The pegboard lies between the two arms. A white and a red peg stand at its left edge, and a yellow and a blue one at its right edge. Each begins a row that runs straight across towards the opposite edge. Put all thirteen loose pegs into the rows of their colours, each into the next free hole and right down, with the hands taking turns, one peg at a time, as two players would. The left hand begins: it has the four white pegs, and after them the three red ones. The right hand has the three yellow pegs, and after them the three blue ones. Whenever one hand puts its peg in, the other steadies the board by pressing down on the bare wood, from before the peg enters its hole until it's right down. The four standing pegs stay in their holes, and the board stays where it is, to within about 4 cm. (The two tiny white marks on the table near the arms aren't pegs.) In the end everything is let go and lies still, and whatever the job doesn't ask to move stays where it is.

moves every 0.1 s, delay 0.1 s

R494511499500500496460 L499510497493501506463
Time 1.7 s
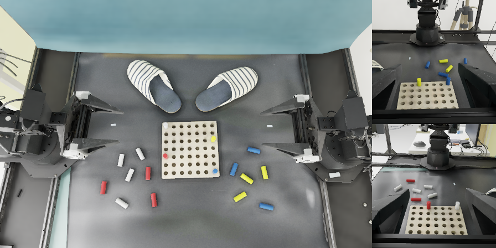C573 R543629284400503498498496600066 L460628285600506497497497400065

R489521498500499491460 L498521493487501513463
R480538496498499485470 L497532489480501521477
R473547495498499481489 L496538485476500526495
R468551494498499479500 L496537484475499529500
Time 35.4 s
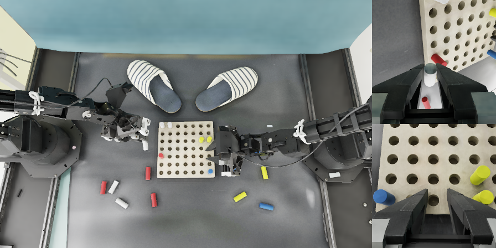C573 R515692281429570498498500600021 L468676291553584490583446487011

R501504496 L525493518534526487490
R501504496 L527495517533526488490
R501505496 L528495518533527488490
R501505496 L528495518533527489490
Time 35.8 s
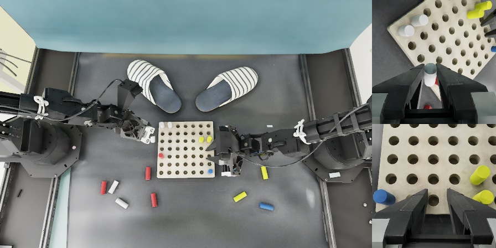C573 R515692281429570498498500600021 L474675296561579503568450446011

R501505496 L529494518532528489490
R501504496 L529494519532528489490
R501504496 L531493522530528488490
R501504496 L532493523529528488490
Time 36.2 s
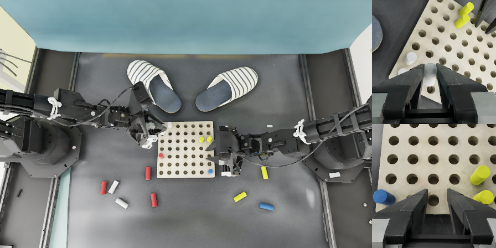C573 R515692281429570498498500600021 L484676301572569508534475409011

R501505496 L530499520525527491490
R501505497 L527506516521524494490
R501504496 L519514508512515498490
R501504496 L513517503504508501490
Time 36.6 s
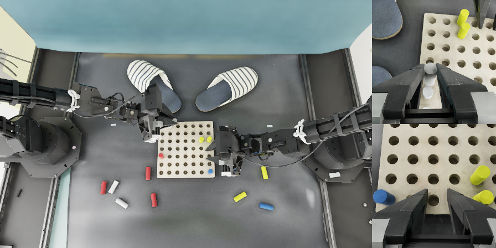C573 R515692281429570498498500600021 L491679305577563503507497400011

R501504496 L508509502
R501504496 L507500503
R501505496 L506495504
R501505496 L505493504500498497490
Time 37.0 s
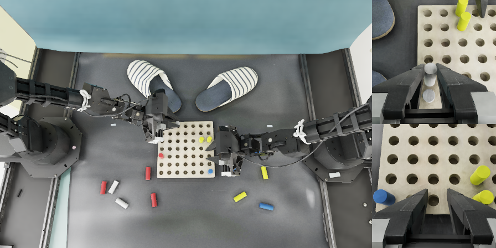C573 R515692281429570498498500600021 L492684304575566500501499400011

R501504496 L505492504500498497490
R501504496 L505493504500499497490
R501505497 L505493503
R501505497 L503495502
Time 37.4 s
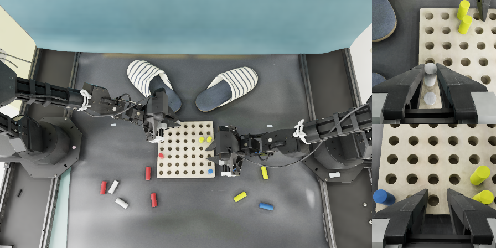C573 R515692281429570498498500600021 L493683305576565501502499400011

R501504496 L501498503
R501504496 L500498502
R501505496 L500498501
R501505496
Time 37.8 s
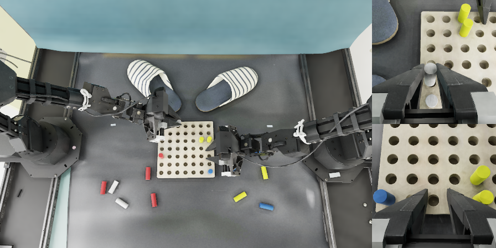C573 R515692281429570498498500600021 L493683305577564501502499400011

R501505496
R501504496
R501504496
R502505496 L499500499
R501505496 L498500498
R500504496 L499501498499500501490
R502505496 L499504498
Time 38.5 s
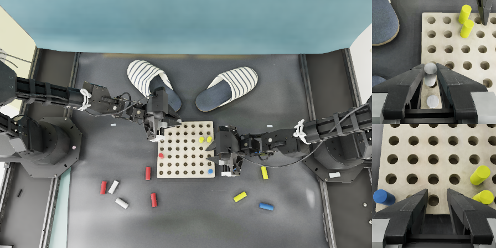C573 R515692281429570498498500600021 L493682306577564501502499400011

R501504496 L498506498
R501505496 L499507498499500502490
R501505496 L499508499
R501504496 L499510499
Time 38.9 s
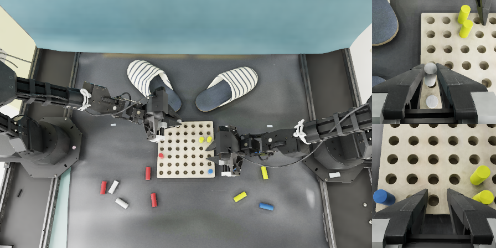C573 R515692281429570498498500600021 L493682305577564501502499400011

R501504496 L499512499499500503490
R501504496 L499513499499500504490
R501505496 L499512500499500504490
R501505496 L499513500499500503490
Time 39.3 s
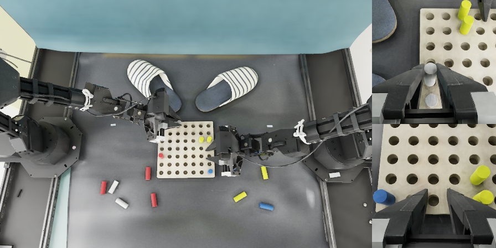C573 R515692281429570498498500600021 L493684305576565500501499400011

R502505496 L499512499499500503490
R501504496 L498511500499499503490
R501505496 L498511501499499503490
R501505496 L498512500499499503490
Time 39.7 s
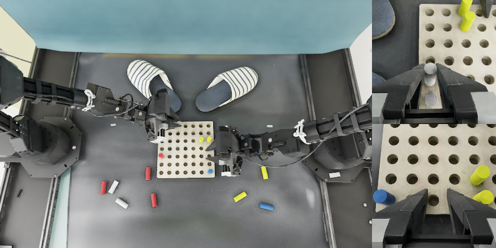C573 R515692281429570498498500600021 L493686305575566500502498400011

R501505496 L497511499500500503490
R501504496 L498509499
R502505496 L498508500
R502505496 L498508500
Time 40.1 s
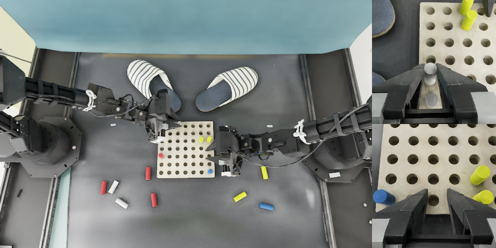C573 R515692281429570498498500600021 L493687305575566500502498400011

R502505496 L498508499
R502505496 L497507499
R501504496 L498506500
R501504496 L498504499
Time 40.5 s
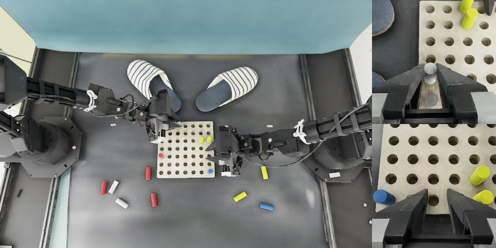C573 R515692281429570498498500600021 L493688305574567500502498400011

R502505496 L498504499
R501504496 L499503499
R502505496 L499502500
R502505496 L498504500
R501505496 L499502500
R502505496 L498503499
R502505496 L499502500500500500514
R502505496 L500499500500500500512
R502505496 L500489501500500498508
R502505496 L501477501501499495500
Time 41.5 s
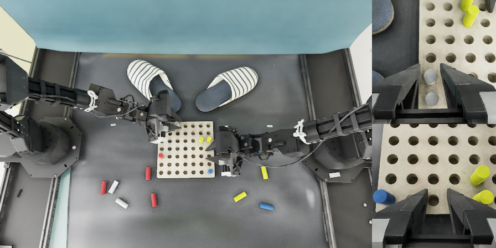C573 R515692281429570498498500600021 L493688305574568500502498400022

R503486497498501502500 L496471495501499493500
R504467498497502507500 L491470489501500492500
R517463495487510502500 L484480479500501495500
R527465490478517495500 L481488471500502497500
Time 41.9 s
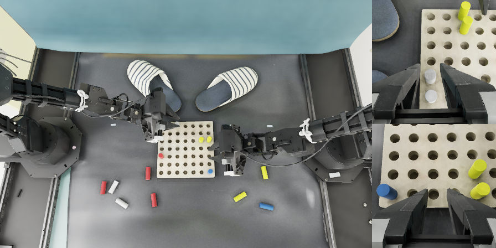C573 R518688281429570498501504600021 L491681304577564502503500400022

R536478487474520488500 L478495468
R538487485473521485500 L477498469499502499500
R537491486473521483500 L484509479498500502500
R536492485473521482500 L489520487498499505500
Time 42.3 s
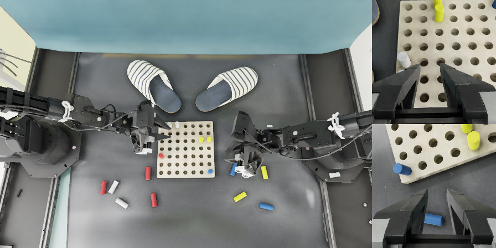C573 R532683277441580492531531590021 L484681295577564501500501400022

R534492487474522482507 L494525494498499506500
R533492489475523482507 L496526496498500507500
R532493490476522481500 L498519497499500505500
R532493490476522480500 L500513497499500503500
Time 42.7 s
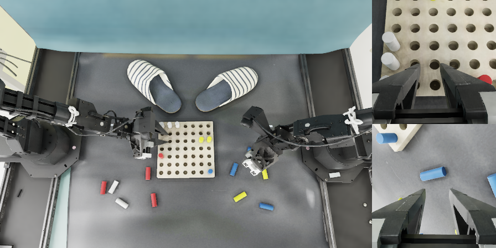C573 R545683273459589479564544563027 L482689293572569501502499400022

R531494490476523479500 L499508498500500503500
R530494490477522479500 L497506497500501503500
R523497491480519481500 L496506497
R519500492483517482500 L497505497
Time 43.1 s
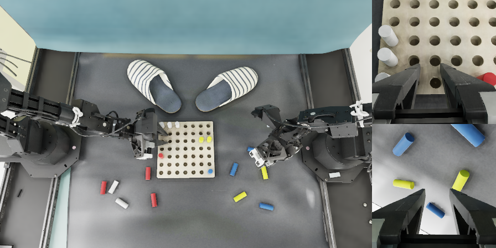C573 R557682271476590463589535529028 L482691293570571501502499400022

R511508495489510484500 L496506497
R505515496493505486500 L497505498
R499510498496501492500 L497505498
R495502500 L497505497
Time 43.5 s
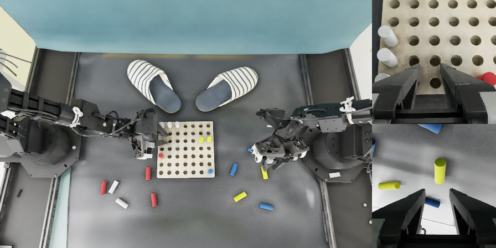C573 R563686269490588454597518513028 L482691293570571501501499400022

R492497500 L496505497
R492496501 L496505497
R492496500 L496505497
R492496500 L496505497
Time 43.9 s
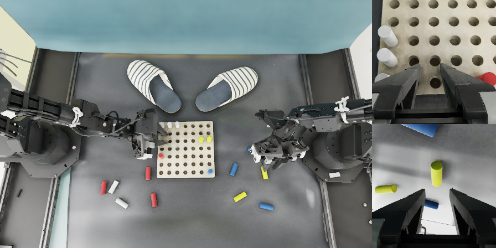C573 R563687269491588453598516512028 L482691293570571501501499400022

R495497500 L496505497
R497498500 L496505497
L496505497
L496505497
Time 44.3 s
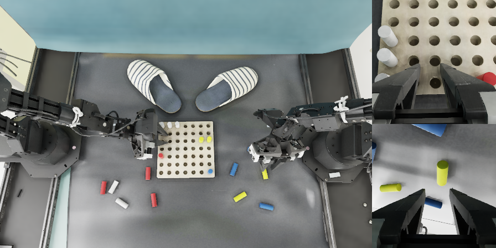C573 R561686269490588453598518512028 L482691293570571501501499400022

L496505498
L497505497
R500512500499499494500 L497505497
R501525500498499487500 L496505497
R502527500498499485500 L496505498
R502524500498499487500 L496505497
